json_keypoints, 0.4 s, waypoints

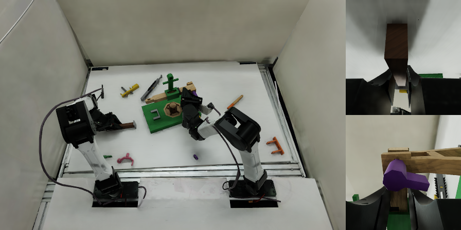R 441 -23 171, 99 -16 0, 0 3 -100, 24. L 329 335 22, 2 -32 -95, 99 11 -2, 16. Camera -191 23 964, 53 2 -85, -1 -100 -3
{"right": {"points": [322.3, -3.7, 171.0, 440.7, -24.0, 192.6, 440.8, -22.5, 148.6]}, "left": {"points": [326.6, 373.7, 135.8, 346.3, 336.9, 21.9, 310.7, 332.9, 22.7]}}

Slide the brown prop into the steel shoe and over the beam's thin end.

{"right": {"points": [322.7, -2.4, 172.2, 441.1, -22.2, 180.8, 441.0, -21.5, 160.8]}, "left": {"points": [326.5, 355.8, 191.9, 346.0, 335.0, 74.9, 326.2, 336.6, 73.1]}}
